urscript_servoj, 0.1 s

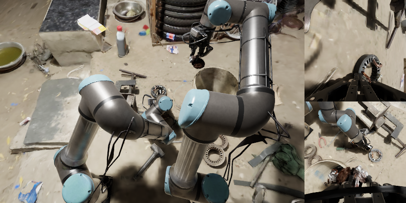R joints 78 -72 58 -68 -84 40, 595 -250 398, -10 13 -99, 80 60 0, 36. L joints 35 -54 112 -172 -55 37, 597 -79 28, 67 5 -74, 74 7 67, 4. Camera -88 -15 989, 56 -1 -83, -1 -100 1
servoj([1.3539, -1.2622, 1.0159, -1.1934, -1.4669, 0.7043]) # right
rq_move(151) # right
servoj([0.6037, -0.9438, 1.9609, -3.0096, -0.9517, 0.6542]) # left
rq_move(245) # left

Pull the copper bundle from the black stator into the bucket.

servoj([1.3483, -1.2690, 1.0125, -1.1833, -1.4654, 0.7095]) # right
rq_move(255) # right
rq_move(255) # left
